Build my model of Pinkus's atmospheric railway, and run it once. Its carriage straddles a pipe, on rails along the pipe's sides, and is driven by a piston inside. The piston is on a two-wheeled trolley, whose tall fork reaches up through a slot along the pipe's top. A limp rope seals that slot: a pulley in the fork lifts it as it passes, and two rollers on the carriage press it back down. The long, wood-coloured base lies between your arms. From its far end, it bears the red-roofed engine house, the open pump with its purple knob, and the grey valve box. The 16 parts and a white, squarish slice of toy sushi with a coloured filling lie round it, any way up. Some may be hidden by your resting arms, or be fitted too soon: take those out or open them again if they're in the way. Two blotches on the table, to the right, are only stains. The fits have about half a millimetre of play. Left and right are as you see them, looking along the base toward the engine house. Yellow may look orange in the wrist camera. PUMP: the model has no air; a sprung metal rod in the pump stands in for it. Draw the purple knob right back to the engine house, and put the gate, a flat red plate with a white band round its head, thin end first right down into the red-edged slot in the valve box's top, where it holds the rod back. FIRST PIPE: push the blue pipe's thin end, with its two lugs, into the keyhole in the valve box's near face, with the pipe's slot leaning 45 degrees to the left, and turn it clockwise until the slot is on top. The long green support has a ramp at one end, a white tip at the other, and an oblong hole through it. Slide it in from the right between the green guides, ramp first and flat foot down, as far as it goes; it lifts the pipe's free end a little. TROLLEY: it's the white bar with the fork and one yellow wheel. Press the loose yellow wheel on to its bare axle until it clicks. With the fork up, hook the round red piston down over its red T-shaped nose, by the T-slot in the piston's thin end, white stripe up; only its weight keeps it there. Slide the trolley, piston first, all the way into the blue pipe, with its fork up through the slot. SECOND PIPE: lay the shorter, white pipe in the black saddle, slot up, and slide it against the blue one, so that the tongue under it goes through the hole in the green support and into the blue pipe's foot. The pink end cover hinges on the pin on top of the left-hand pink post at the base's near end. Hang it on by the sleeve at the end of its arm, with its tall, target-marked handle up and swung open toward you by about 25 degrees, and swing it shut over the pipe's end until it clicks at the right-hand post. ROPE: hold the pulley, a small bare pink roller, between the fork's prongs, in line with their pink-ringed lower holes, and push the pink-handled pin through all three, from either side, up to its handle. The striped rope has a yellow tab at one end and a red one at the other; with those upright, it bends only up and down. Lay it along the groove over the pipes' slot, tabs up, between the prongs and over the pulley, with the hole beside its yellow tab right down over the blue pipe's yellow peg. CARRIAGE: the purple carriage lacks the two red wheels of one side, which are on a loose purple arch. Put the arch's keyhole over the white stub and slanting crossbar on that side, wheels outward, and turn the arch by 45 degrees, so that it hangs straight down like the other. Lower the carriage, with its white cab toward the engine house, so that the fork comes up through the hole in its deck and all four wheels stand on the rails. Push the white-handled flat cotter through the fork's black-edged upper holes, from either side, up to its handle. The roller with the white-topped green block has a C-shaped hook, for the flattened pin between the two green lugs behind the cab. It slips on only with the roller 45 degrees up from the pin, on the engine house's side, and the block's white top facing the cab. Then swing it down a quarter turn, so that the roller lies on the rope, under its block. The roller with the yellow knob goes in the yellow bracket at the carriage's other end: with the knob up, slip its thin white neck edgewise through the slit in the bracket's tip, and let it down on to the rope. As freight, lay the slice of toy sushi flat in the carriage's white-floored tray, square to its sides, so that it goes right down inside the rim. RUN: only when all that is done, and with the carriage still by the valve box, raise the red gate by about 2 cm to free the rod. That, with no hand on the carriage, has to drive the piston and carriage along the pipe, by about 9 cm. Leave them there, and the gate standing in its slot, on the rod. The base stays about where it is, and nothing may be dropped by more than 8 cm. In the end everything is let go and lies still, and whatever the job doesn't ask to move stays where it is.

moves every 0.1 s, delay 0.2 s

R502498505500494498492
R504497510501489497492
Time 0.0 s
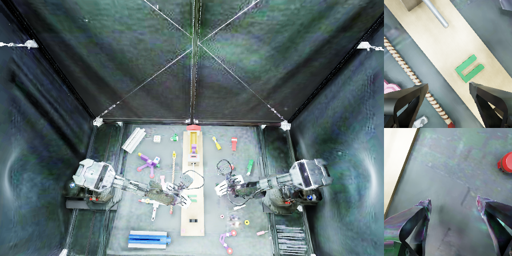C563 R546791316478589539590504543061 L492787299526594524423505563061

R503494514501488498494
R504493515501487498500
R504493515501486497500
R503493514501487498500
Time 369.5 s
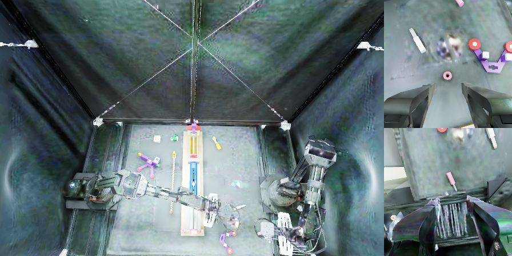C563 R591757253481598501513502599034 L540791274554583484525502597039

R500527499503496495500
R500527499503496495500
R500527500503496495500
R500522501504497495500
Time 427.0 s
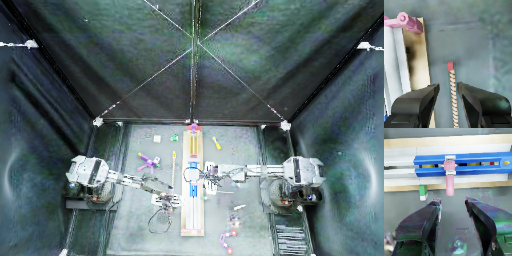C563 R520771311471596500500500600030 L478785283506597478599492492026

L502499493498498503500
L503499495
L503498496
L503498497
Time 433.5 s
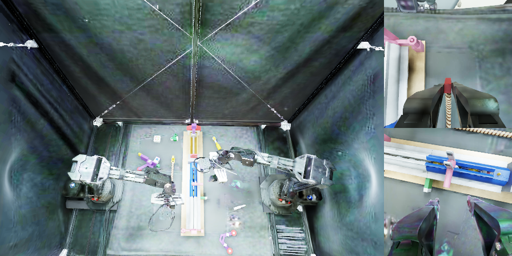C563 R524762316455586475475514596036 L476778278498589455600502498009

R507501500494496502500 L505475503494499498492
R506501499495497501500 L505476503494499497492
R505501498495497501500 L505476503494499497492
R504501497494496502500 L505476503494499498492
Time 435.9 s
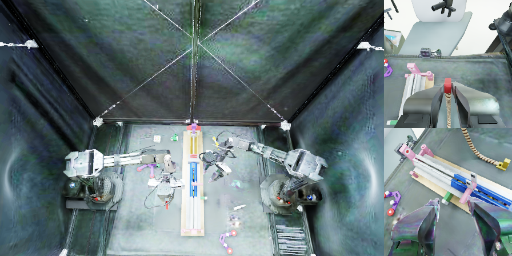C563 R522756313451564441442527577036 L477741280497566425600501498009

R493499493494496503500 L503476504493498498492
R494499492494495503500 L503476504493499499492
R494499492494495503500 L503475504493499498492
R494499491494495503500 L503476503494499498492
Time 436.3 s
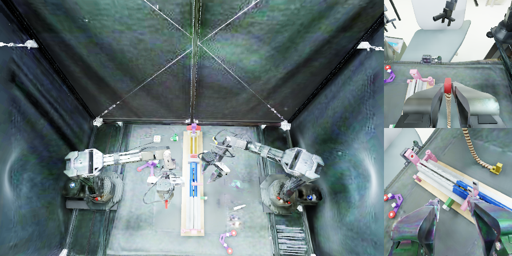C563 R520755312451559436437527573036 L476735281498561421600501498009

R493499490494495503500 L503477504494499499492
R493499490494495503500 L503478503493499499492
R493499491495495503500 L503478504493499499492
R494499491495495503500 L503479504493499499492
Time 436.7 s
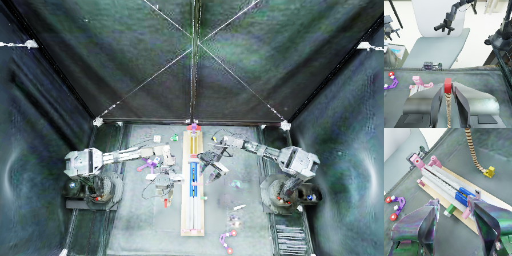C563 R518754310452554431433527569036 L476728281498556417600500497009

R494498491495495503500 L503478504493499499492
R494498490494494503500 L504479504493499500492
R494499491494495503500 L504479505493498499492
R496499493496496502500 L503485504495499499492
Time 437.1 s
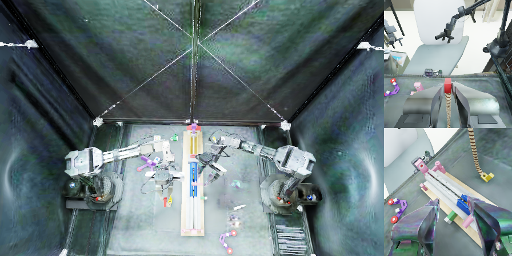C563 R516753308453549427428527564036 L476722281498551414600500498009

R495499492496496502500 L504485504495499499492
R495499491495495503500 L505482503494499499492
R494498490494495503500 L507479503492499499492
R493497490494495504500 L507479503491499499492
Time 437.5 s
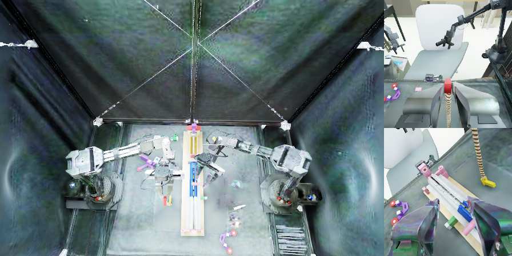C563 R514753306455545423424527560036 L477718281498546411600500498009

R493498491494494504500 L506479503491499499492
R493497491494494504500 L506478503492499499492
R495498492495495503500 L505482503494499499492
R495498492495496503500 L506482503493499499492
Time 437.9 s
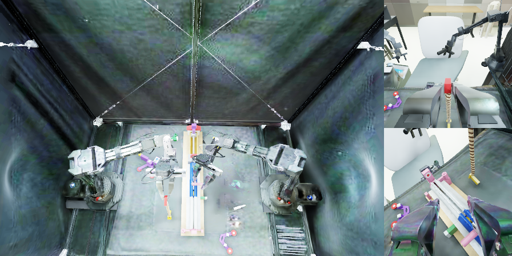C563 R511752304458539418420526554036 L478712281498538408600501498009

R494498491495495503500 L507482503492499499492
R494497490494494503500 L507480503491498499492
R494497490494494504500 L507479502491499499492
R494497490494494504500 L507478502491499499492
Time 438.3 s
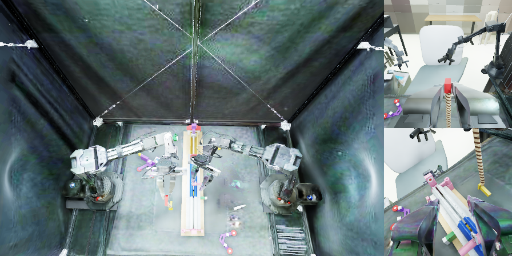C563 R509752302461535415416525549036 L479707281498531405600501498009

R494496490494494504500 L507479503491499499492
R493497490494494504500 L507478503491499499492
R493497490494494504500 L507479503491499499492
R493497490494494504500 L506478503491499499492
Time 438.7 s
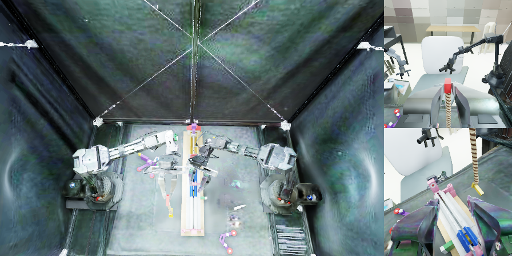C563 R507751299465528411412523542036 L481701280498522403600501498009

R494497491494494504500 L506479503491499498492
R494497491494494504500 L507478503491499498492
R494496491494494504500 L507480503492498499492
R494497492494494504500 L507479503492498499492
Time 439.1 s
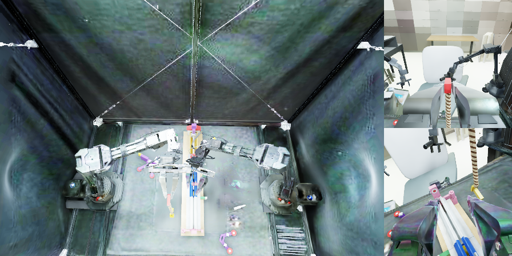C563 R504750297469522408409520536036 L482695280497513401600501498009

R493497492494494505500 L506478503491499499492
R493498492494494505500 L506478503491499499492
R493497491494494504500 L507478502491499499492
R493497492494494504500 L506478502491499498492
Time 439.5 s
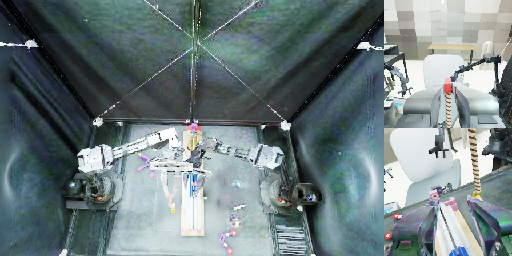C563 R502750295474516405406517529036 L484689280498505400600501498009

R494497493494494504500 L506479501491499498492
R495498493494494504500 L506479501491499498492
R495498494494494504500 L505478500491499498492
R494497494494494504500 L505479500491500499492
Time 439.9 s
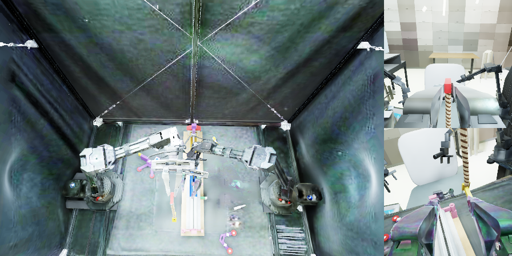C563 R499749293479510403403514522036 L486684280499495400600501499009

R494497494494494504500 L505480499492500499492
R495497493495494504500 L504481499492500499492
R496498494495495504500 L504482499493500499492
R497498495496496503500 L503484499494500499492
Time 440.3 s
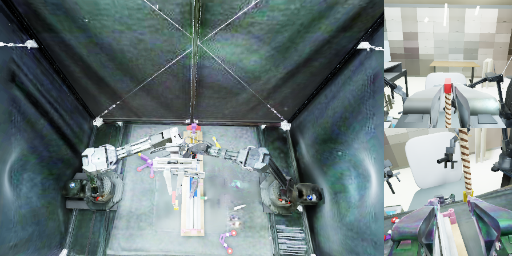C563 R497749291485504401402511515036 L487678280499486401600501499009

R497497496496496503500 L503485499494500499492
R497497496496496503500 L503485499494500498492
R497498496496496502500 L502486500494500498492
R498497496496496502500 L502487500495500499492
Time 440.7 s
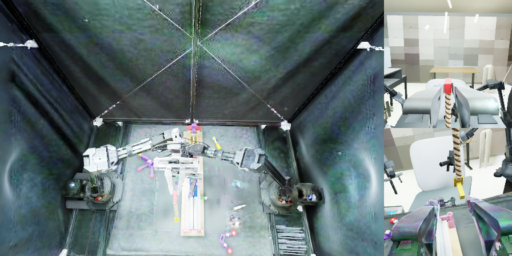C563 R495749290489501401401508511036 L489674279500480402600501499009

R498497496497497502500 L502488500496500499492
R499497496497497502500 L502489500496500499492
R499498496497497502500 L502490500496500499492
R499497496497497502500 L501489500496500499492
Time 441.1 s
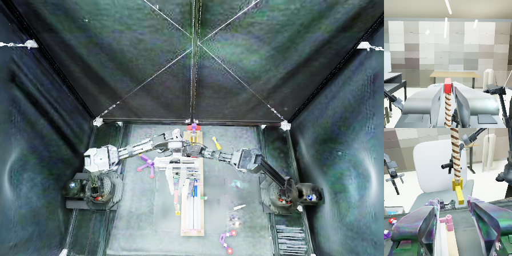C563 R494749290492498400400505508036 L489671279500476403600501499009

R499497497497498501500 L501489499496500499492
R499497497497498501500 L501489500496500499492
R499497497497497501500 L500490499496500499492
R499497497497497502500 L501490500496500499492
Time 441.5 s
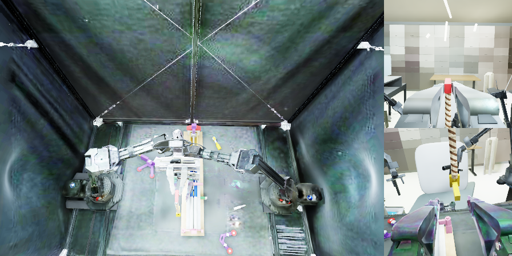C563 R493749289494496400400503506036 L490669278500473404600501499009

R499497497497497501500 L501489500497500498492
R499497497497497501500 L501490501496500499492
R499498497497497501500 L501490500496500499492
R500497496497498501500 L500490500497500499492
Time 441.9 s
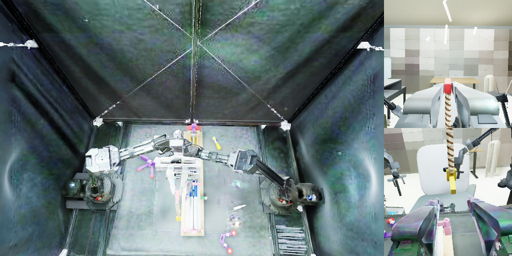C563 R492749289497494400400501503036 L490668278500470405600501499009

R501497497 L500492500
R501497498 L500494501
R501498499 L500495501
R502498499 L499495501
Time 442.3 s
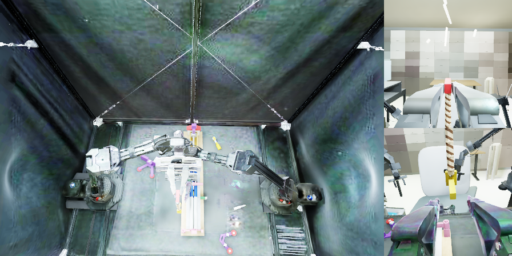C563 R491749288498493400400500502036 L491666278500468405600501499009

R502498499 L499495501
R501499498 L499495501
R501499499 L499496501
L499497501
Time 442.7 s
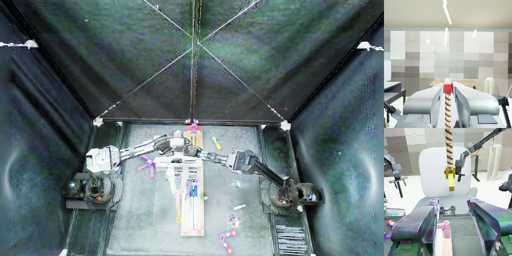C563 R491748288498492400400500502036 L491666278500468405600501499009

hold
hold
hold
hold
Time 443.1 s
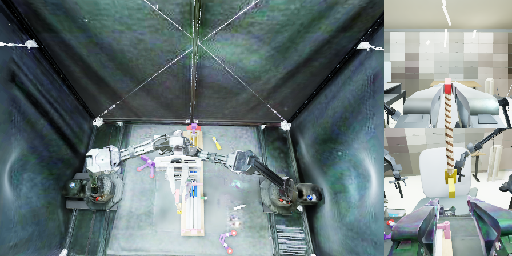C563 R492748288499492400400500501036 L491665278499467406600500499009

hold
hold
hold
hold
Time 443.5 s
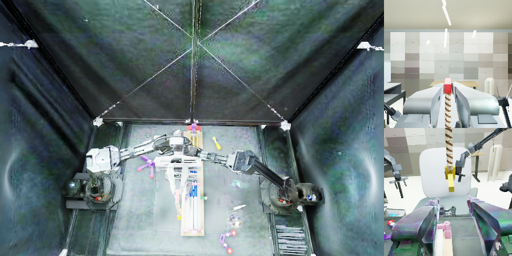C563 R492749288499491400400501501036 L491665278499467406600500499009

hold
hold
hold
hold
